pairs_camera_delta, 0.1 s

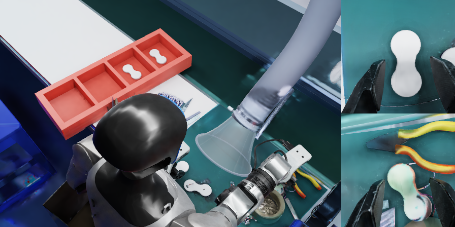R 330 184 1047, 41 29 86, 56 67 -49, 48. L 17 163 1073, 44 19 88, 62 64 -45, 46. Camera 989, 0 -59 -81

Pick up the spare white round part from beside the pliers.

R: position x=+1 y=+4 z=+16 rotation rx=+0.4 ry=+2.1 rz=+1.0 grip=+1 | L: position x=+8 y=+0 z=-20 rotation rx=+1.3 ry=+4.3 rz=+0.7 grip=+1
